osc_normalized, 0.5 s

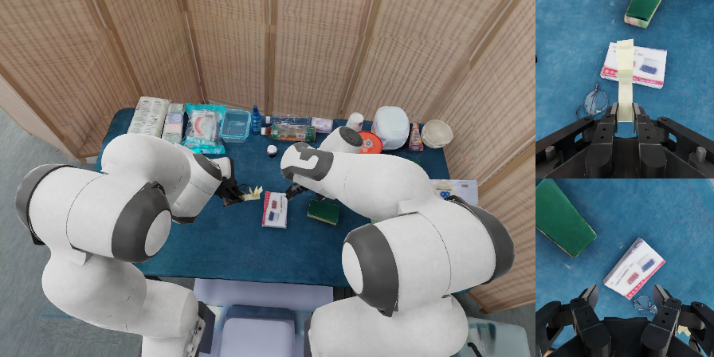R 408 -101 147, -1 32 -95, -63 73 25, 68. L 399 94 108, 9 -52 -85, -98 -18 0, 16. Camera -94 -31 1104, 49 3 -87, 7 -100 1

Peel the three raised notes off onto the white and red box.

[0.016, 0.366, 0.127, 0.059, 0.209, -0.466, -0.38, 0.000, 0.000, 0.000, 0.000, 0.000, 0.000, 1.00]
